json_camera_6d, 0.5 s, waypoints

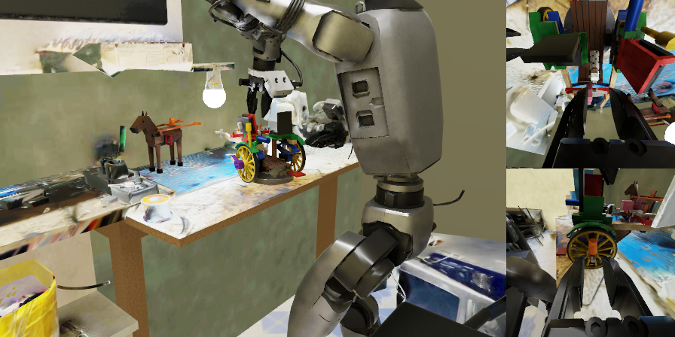R 142 -62 1013, -84 29 -46, -53 -22 82, 20. L 11 -127 949, -11 88 46, -85 15 -50, 26. Camera 302, 0 -96 -29
{"right": {"position": [0.142, -0.062, 1.013], "rotation": [-0.133, -0.930, -0.342, -0.532, -0.224, 0.817], "gripper": 0.020}, "left": {"position": [0.011, -0.127, 0.949], "rotation": [0.509, 0.452, -0.732, -0.853, 0.155, -0.498], "gripper": 0.026}}

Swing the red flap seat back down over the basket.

{"right": {"position": [0.142, -0.062, 1.013], "rotation": [-0.133, -0.930, -0.342, -0.532, -0.224, 0.817], "gripper": 0.021}, "left": {"position": [0.014, -0.140, 0.943], "rotation": [0.512, 0.446, -0.734, -0.853, 0.162, -0.496], "gripper": 0.025}}
